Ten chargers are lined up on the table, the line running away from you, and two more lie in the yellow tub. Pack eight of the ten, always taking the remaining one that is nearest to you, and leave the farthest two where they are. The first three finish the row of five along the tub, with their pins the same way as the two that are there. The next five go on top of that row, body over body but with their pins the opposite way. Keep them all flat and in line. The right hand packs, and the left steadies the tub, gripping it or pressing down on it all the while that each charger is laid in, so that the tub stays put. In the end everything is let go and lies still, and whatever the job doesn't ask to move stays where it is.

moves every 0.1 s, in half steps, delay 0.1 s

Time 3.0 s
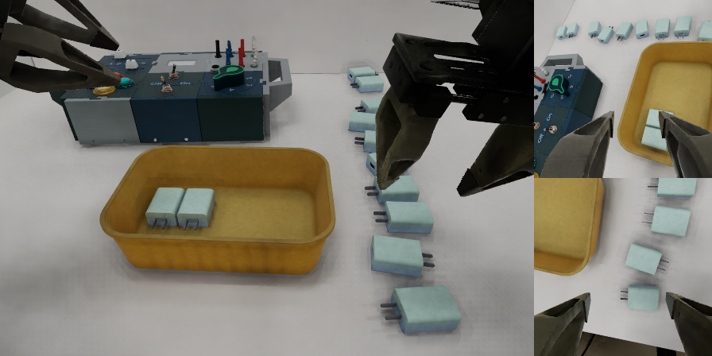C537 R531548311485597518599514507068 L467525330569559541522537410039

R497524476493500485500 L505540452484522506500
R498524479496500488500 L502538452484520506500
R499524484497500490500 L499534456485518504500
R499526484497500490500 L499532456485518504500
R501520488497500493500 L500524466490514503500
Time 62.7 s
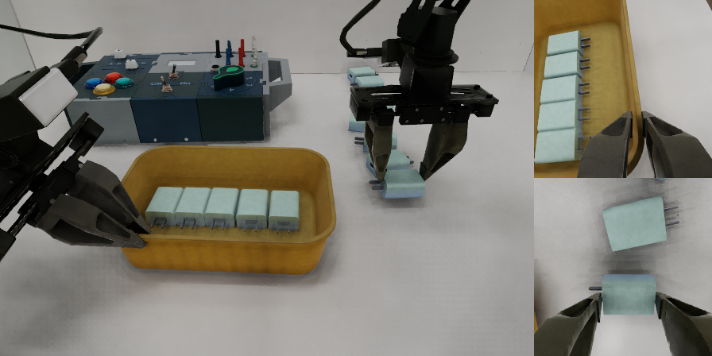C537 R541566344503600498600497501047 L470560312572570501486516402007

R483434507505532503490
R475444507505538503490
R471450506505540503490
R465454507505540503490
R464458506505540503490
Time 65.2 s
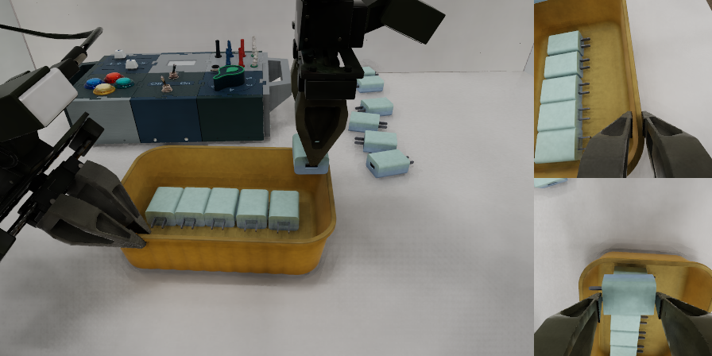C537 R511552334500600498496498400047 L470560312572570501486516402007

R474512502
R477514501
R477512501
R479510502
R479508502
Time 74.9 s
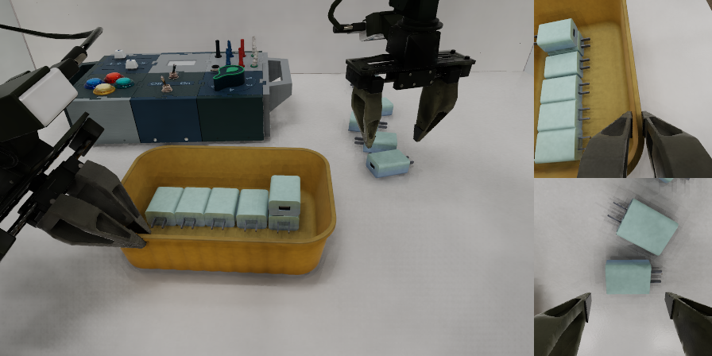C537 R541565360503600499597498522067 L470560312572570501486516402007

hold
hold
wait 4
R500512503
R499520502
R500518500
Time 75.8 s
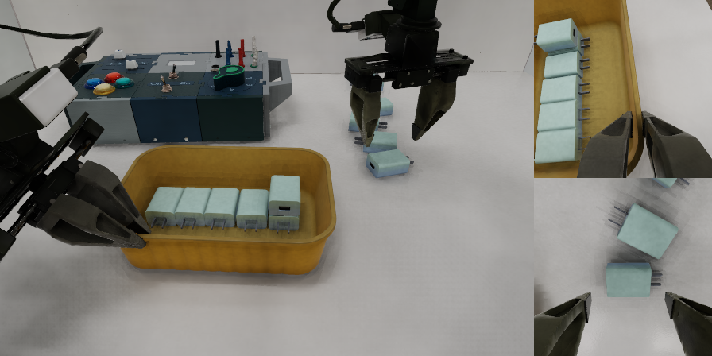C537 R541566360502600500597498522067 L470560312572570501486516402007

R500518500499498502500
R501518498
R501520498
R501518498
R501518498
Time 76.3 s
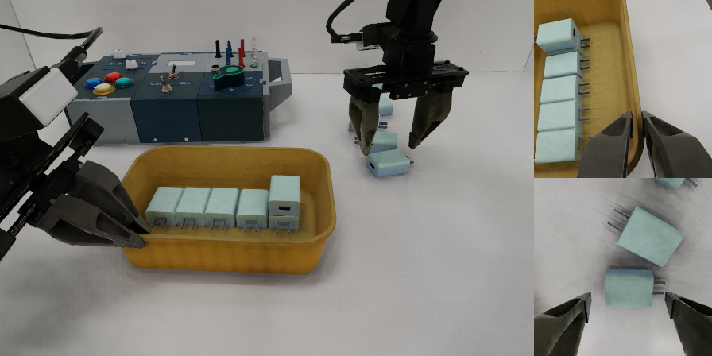C537 R541569361502600500597498524067 L470560312572570501486516402007

R501518498
R502514497
R500508497
R501506496
R501504496
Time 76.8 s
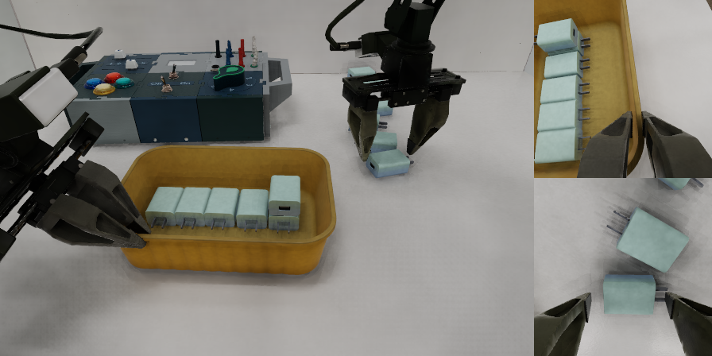C537 R541571361502600500597498524067 L470560312572570501486516402007

R501504496
R501502496
R501502496
R501502496
R501502496
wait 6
R501502498500500500470
R501502498500500500470
R501500498500500500481
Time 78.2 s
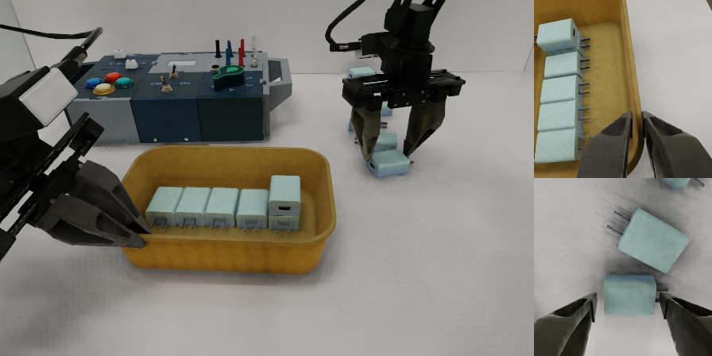C537 R541572361502600500597498524051 L470560312572570501486516402007

R501500498500500500491
R501502498500500500491
R501502498500500500491
R501484498
R501470498
R498442499
R495416504503498500490
R484410501504484501490
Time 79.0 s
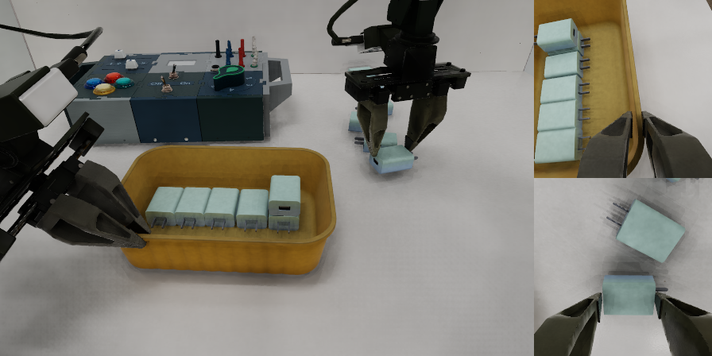C537 R542566359503600498597498524047 L470560312572570501486516402007

R473412500506470502490
R455422498507458505490
R447430495507454505490
R441444490508456503490
R433454487508456503490
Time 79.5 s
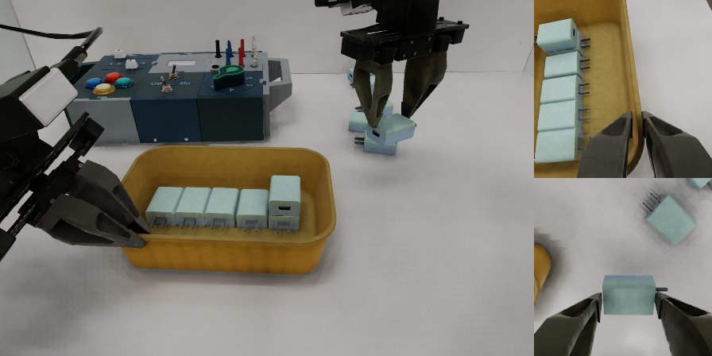C537 R535553355503600498587499549047 L470560312572570501486516402007

R430464485507454505490
R430472485507454505490
R428476484507454505490
R428478484507454505490
R427482483505454503490
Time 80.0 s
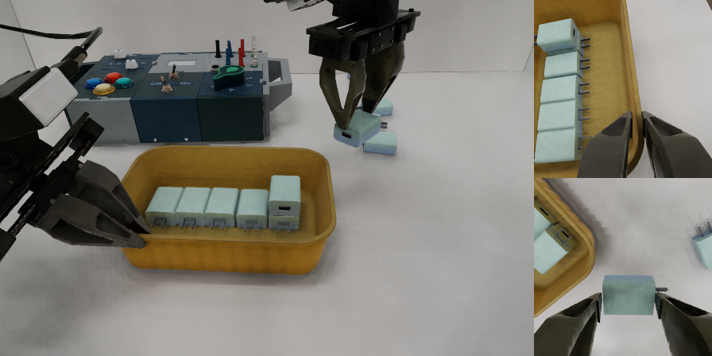C537 R521551348502600500565499576047 L470560312572570501486516402007

R428484481505454503490
R427488478505454503490
R427490478505454503490
R427494478503456502490
R427494478503456502490
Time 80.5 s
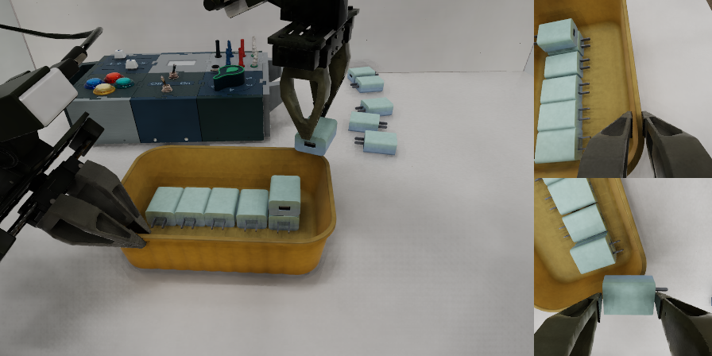C537 R509550342501600501539499592047 L470560312572570501486516402007

R430498478503458502490
R433500480502464504490
R444502485502472504490
R457508492502484504490
R466510496502492504490
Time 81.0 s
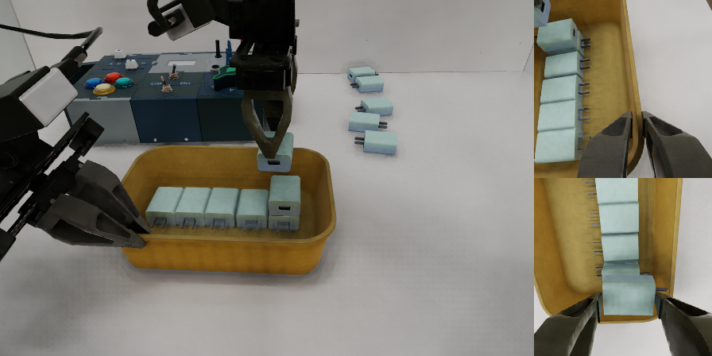C537 R498552337500600501513499599047 L470560312572570501486516402007

R470512498502496504490
R471510499
R474506499
R476504500503498502490
R474502502
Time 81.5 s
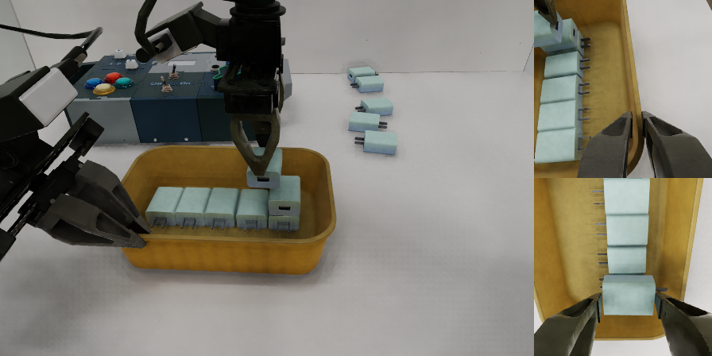C537 R495556335500600501510499599047 L470560312572570501486516402007

R474504502
R476500503
R480496503
R482492505
R484490506
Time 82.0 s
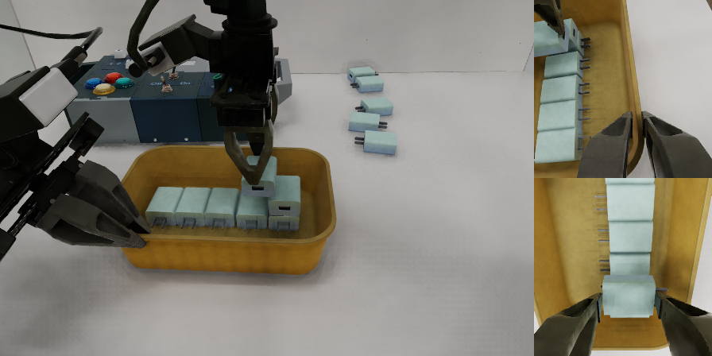C537 R494558334501600501510499600047 L470560312572570501486516402007

R484490506
R484490506
R489492502
R493496500
hold
hold
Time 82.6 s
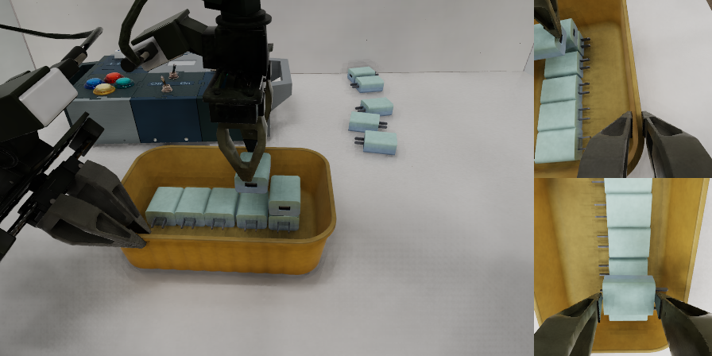C537 R492557335499600502510498600047 L470560312572570501486516402007

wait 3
R503508500
R503516500
R501524498500498500490
R505530496
R506526495
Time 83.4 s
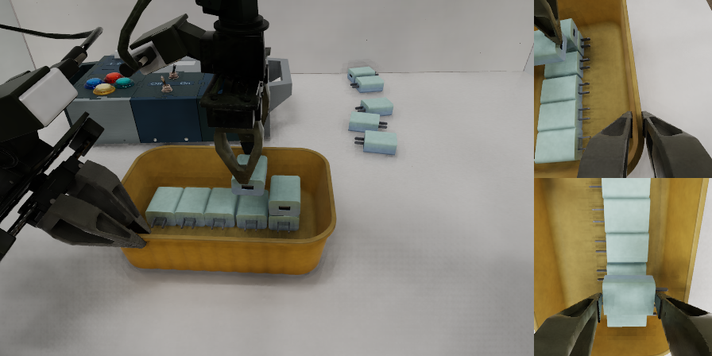C537 R491559336498600503510497599047 L470560312572570501486516402007

R509526494
R511524495
R510524492
R513522492
R512520494
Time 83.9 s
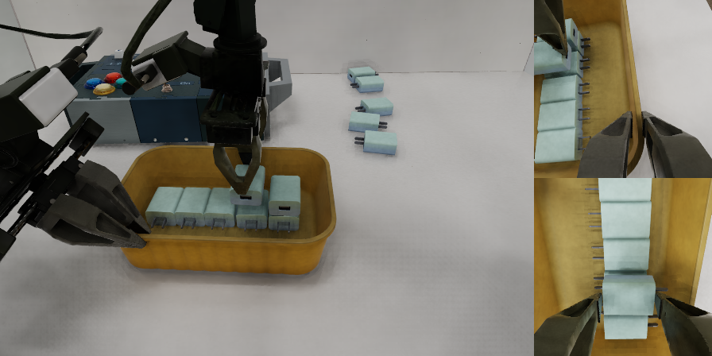C537 R490563336498600503509497600047 L470560312572570501486516402007

R512516494
R512514494
R512510494
R513510492
R512508494
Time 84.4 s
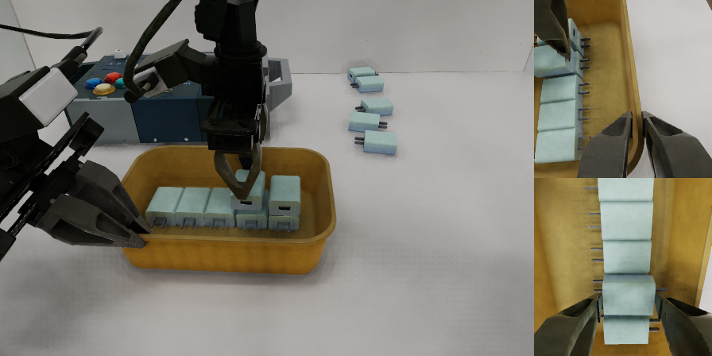C537 R490564336498600503509497600047 L470560312572570501486516402007

R512508494
R508506496
R507504497
R504502498
hold
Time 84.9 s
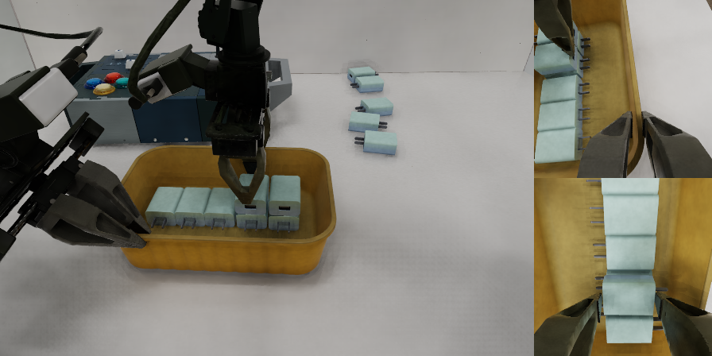C537 R492565335499600503509497600047 L470560312572570501486516402007

hold
hold
R500500503501500498514
R502500501501500498508
hold
hold
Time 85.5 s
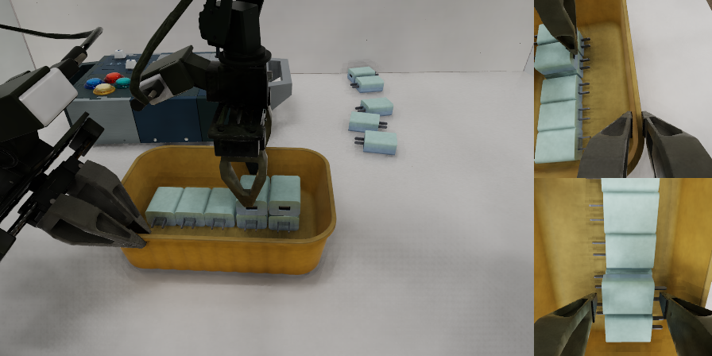C537 R492565335499600503508497600056 L470560312572570501486516402007

hold
hold
R498484499
R498468499
R508444510
R513422524
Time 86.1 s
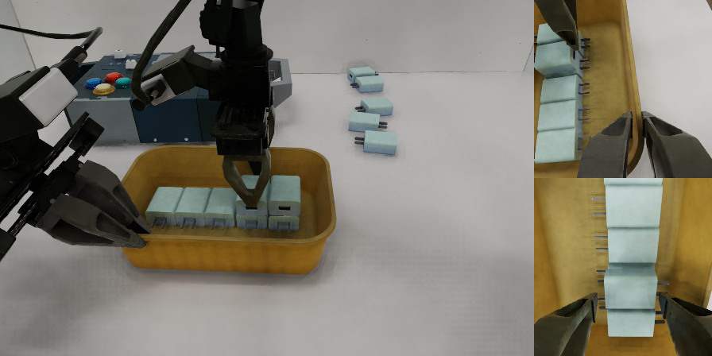C537 R494564334502600502509498600055 L470560312572570501486516402007

R527428538504514505500
R540444550504528505500
R543460550504540505513
R544474545502544504513
R542484537500544503508
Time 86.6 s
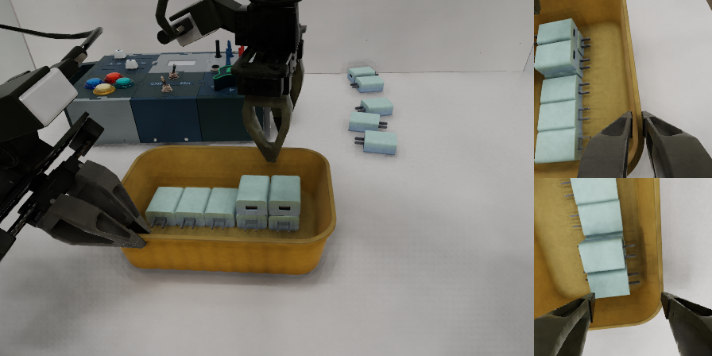C537 R501554342501600503525497597063 L470560312572570501486516402007

R542486537500544503500
R544488538500544503500
R542488537502544504500
R545490537502546501500
R544490538502546501500
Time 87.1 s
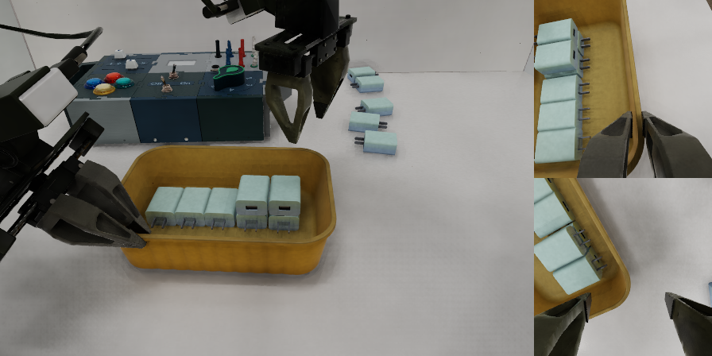C537 R511553350502600501559498581067 L470560312572570501486516402007

R544490538502544501500
R543490540503544502500
R542490542503544502500
R542488542503544502500
R541488543503546502500
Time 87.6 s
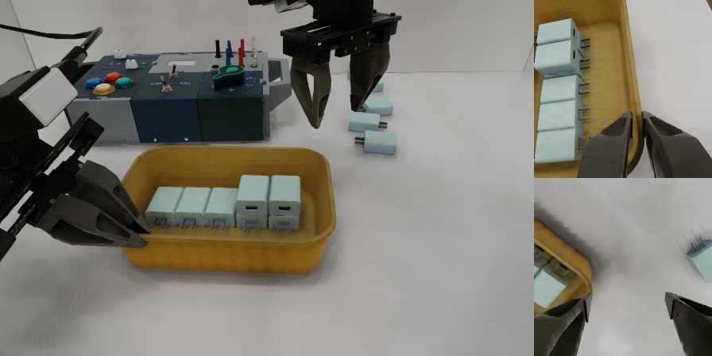C537 R521553357503600500581497559067 L470560312572570501486516402007

R539488545503546502500
R538488546505544503500
R540490548503544502500
R541494546503544502500
R541498546502544501500
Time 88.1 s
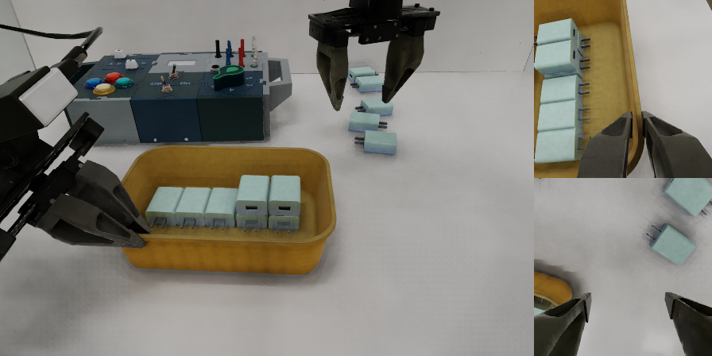C537 R532552365503600500597497524067 L470560312572570501486516402007

R539506545502544501500
R539512545503546502500
R536522540503544502500
R531526536503540502500
R519520528502528501500
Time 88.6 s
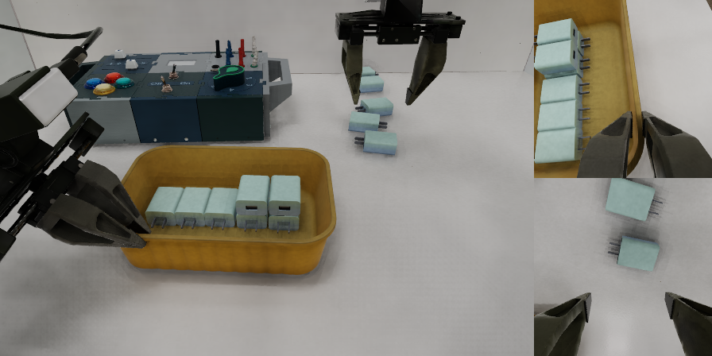C537 R540556371503600498600497493067 L470560312572570501486516402007

R509520521502518501500
R505520518504512501500
R503518517504510501500
R504516515503508500500
R506516512502508501500
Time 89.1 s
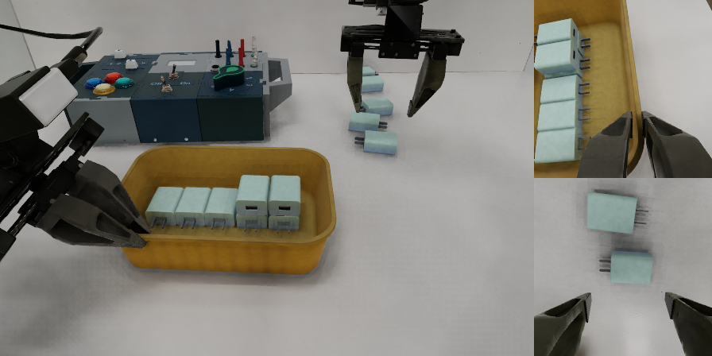C537 R542561373502600498598497480067 L470560312572570501486516402007

R506514512502508501500
R507514515503508500500
R505514513503506500500
R505508511
R505502511
